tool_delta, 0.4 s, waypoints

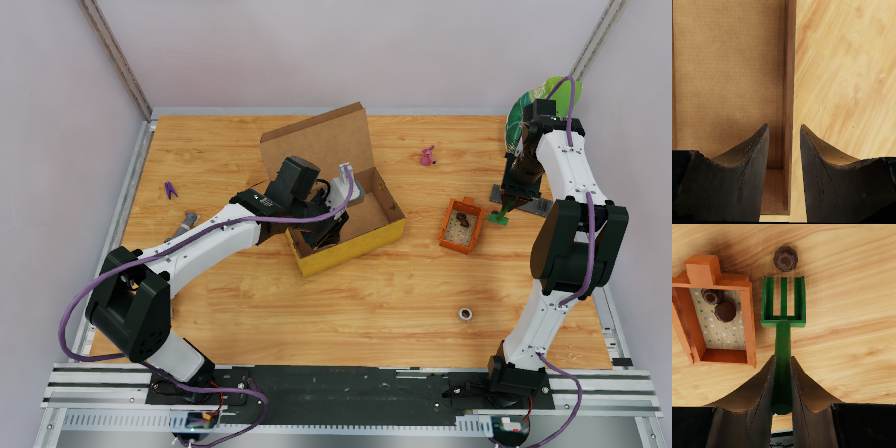R 373 846 534, 4 99 16, 95 1 -32, 13. L -14 823 450, 66 71 26, 41 -5 -91, 23. Camera 956, -1 87 50, 100 1 0

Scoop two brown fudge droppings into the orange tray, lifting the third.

R501499500498501501487 L500500500500500500501
